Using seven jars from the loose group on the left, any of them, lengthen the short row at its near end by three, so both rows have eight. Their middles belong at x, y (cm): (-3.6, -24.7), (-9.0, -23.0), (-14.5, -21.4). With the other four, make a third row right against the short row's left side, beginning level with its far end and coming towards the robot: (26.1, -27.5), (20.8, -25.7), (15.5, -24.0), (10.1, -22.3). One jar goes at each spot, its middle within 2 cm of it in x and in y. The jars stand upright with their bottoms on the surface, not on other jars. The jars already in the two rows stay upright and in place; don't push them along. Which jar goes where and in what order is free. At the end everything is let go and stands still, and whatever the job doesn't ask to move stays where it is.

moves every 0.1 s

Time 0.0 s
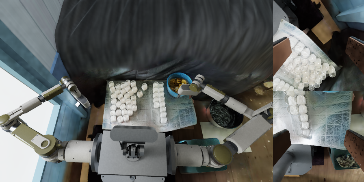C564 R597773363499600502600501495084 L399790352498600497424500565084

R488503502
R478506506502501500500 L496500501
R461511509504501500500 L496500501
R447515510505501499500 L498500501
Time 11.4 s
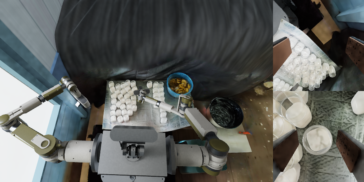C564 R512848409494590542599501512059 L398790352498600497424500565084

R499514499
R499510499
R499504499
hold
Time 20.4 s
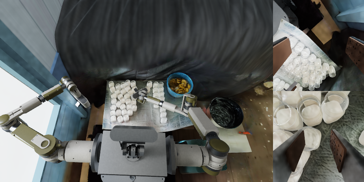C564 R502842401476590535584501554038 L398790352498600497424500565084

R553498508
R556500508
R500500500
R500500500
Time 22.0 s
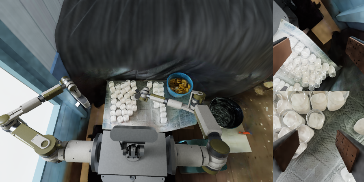C564 R504830389480595524577501564057 L398790352498600497424500565084

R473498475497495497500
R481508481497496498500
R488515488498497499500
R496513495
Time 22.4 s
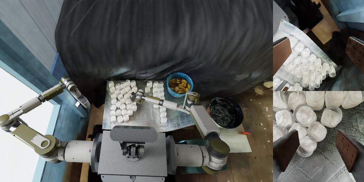C564 R498833383481596519574501567057 L398790352498600497424500565084

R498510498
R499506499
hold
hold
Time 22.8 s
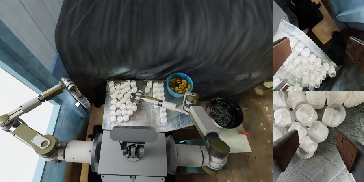C564 R497836382482596519574501567057 L398790352498600497424500565084

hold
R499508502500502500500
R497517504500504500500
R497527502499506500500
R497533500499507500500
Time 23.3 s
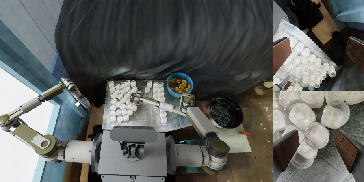C564 R496844384483596520578501563057 L398790352498600497424500565084

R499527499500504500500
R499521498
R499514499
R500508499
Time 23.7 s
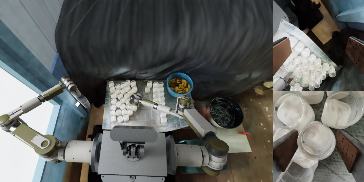C564 R496852384483596520580501561057 L398790352498600497424500565084

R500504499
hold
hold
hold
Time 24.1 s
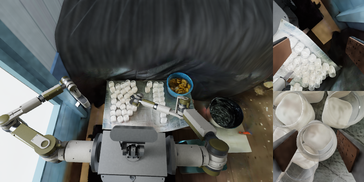C564 R496853384483596520580501560057 L398790352498600497424500565084

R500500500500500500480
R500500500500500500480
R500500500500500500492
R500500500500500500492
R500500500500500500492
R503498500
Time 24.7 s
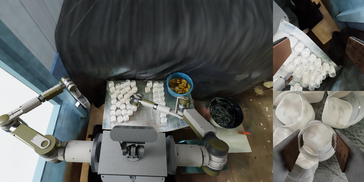C564 R496853384483596520580501561044 L398790352498600497424500565084

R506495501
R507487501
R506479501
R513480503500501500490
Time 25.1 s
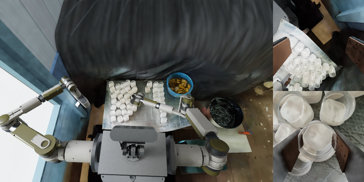C564 R498848383483596520579501561044 L398790352498600497424500565084

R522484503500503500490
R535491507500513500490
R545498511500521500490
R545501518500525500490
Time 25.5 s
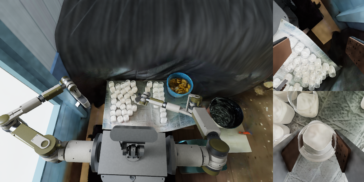C564 R514844386488597523591502541044 L398790352498600497424500565084

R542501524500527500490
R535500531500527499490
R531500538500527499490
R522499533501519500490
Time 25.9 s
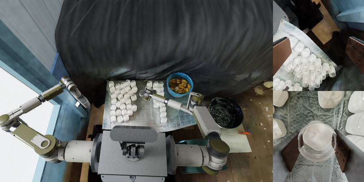C564 R529844399499597526600500503044 L398790352498600497424500565084

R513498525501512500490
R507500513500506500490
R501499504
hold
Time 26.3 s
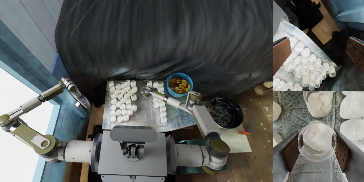C564 R532844404501597526600500495044 L398790352498600497424500565084

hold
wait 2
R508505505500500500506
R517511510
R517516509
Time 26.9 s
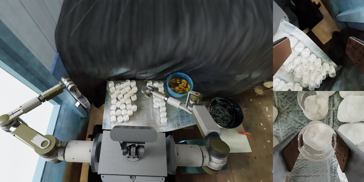C564 R535846407500596526600501496044 L398790352498600497424500565084

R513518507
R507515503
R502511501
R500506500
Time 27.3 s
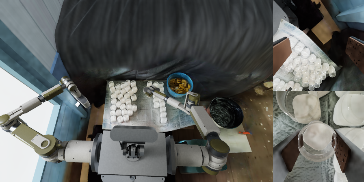C564 R538852408501596526600501496044 L398790352498600497424500565084

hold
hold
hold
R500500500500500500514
